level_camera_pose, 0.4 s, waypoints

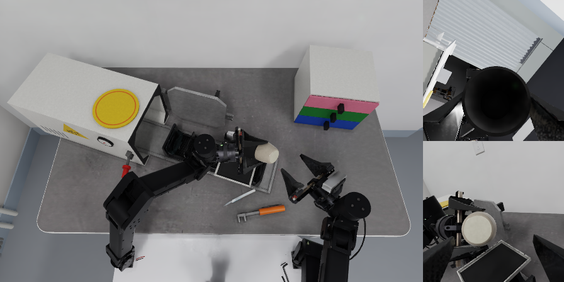R 239 699 249, -61 4 79, 77 26 58, 87. L 159 722 300, 99 -13 -2, -10 -85 52, 64. Camera 982, 0 91 42, 100 0 0
R560675312439504579577526558087 L540681325599487498490415552064

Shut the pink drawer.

R560675312440504580577526558088 L543680327598482500485420559057
